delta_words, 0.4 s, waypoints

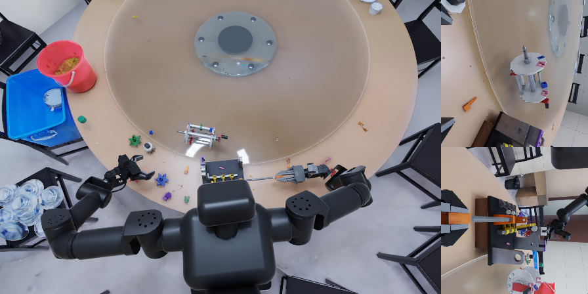R 282 1148 236, -96 25 -10, -10 0 100, 14. L -378 1120 303, 69 51 51, 64 -12 -75, 106. Camera 1258, -2 94 33, 100 2 0

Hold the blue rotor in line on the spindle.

R right 0 close 14 L left 15 down 51 near 25 tipaway 6 cw 5 tipright 3 open 1
